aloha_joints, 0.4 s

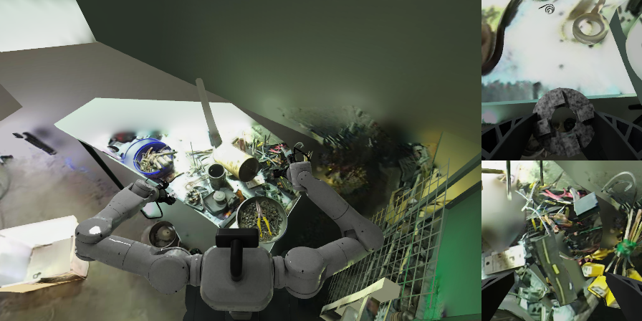R joints -32 -28 45 -120 144 51 -83, 468 -215 223, 59 6 -81, 14 -99 3, 89. L joints 149 16 -117 -93 -75 25 -22, 436 378 14, 37 -26 -89, -58 -82 0, 61. Camera -177 -29 1273, 56 3 -83, 2 -100 -2
[2.601, 0.278, -2.037, -1.621, -1.305, 0.441, -0.376, 0.68, -0.565, -0.487, 0.784, -2.098, 2.516, 0.887, -1.444, 0.99]

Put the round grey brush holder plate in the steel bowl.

[2.581, 0.266, -2.038, -1.629, -1.294, 0.461, -0.384, 0.39, -0.565, -0.487, 0.784, -2.098, 2.516, 0.887, -1.444, 0.99]
